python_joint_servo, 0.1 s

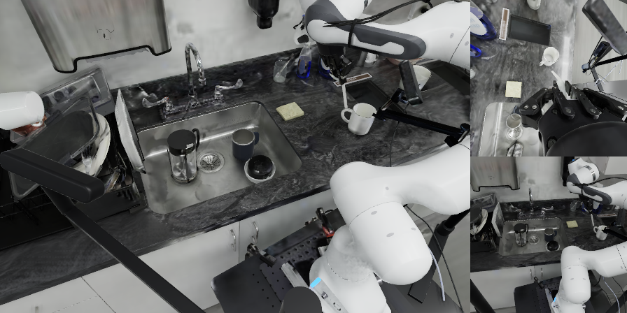R joints -105 59 109 -118 -71 71 -75, 420 -284 406, -18 -36 -92, -98 4 18, 25. Camera -153 403 997, 57 -32 -75, -49 -87 0
arm.servo_j([-1.830, 1.023, 1.906, -2.067, -1.239, 1.234, -1.316])
arm.gripper.move(0.025)

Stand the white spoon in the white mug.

arm.servo_j([-1.833, 1.053, 1.904, -2.042, -1.245, 1.259, -1.362])
arm.gripper.move(0.000)
